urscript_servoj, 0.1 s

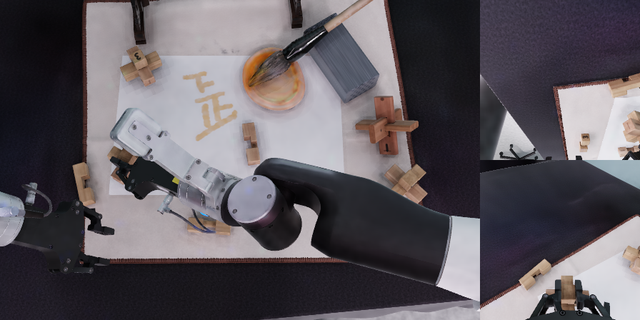R joints 45 20 -81 -93 54 21 -16, 409 165 79, 46 74 -48, 85 -53 0, 18. L joints -79 78 103 -115 148 -13 51, 282 191 103, -7 -54 -84, 99 -12 -1, 32. Camera 143 -5 860, 31 1 -95, -3 -100 -2
servoj([0.7853, 0.3427, -1.4186, -1.6232, 0.9364, 0.3640, -0.2722]) # right
rq_move(191) # right
servoj([-1.3777, 1.3629, 1.7987, -1.9991, 2.5886, -0.2209, 0.8897]) # left
rq_move(139) # left

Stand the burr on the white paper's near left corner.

servoj([0.7860, 0.3266, -1.4258, -1.6075, 0.9320, 0.3753, -0.2777]) # right
rq_move(255) # right
rq_move(137) # left
